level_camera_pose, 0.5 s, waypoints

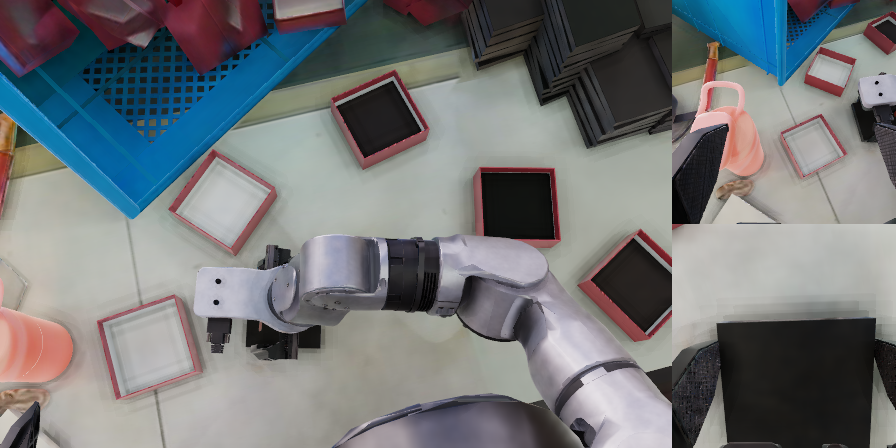R -82 702 91, -37 93 3, 5 -1 100, 82. L -253 449 -7, 11 58 81, 99 -1 -13, 82. Camera 714, 0 96 26, 100 0 0
R479675273463593503505499600082 L437612248511558581599499487082

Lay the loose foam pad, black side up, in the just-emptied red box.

R479675272462592502504499600069
